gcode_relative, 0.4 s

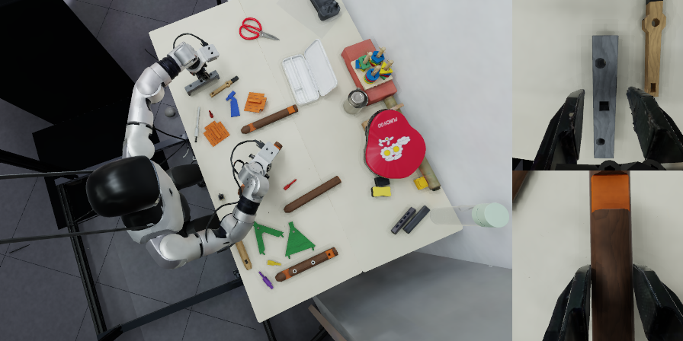R 351 27 63, 43 28 -86, 51 -86 -3, 30. L 268 422 66, 26 5 -96, 17 -98 0, 36. Camera 240 -160 1040, 7 17 -98, 93 -37 0

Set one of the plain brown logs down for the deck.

T1 G91 G1 X0.9 Y1.0 Z-10.9 A-0.2 B0.3 C2.1 S16.8
T2 G91 G1 X0.0 Y0.0 Z0.0 A0.0 B0.0 C0.0 S36.7
